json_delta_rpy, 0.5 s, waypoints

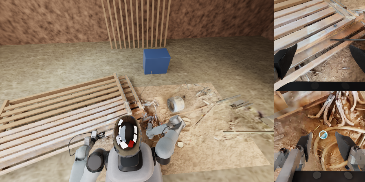R 408 -229 132, 54 -8 -84, -14 -99 1, 43. L 302 327 436, 78 -23 -58, -28 -96 0, 92. Camera -100 -35 1562, 63 -4 -77, -7 -100 -1

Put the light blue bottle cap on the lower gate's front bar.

{"right": {"position": {"x": -2.4, "y": 7.9, "z": -68.3}, "rotation": {"roll": 0.8, "pitch": 2.3, "yaw": -34.6}, "grip": 0.47}}
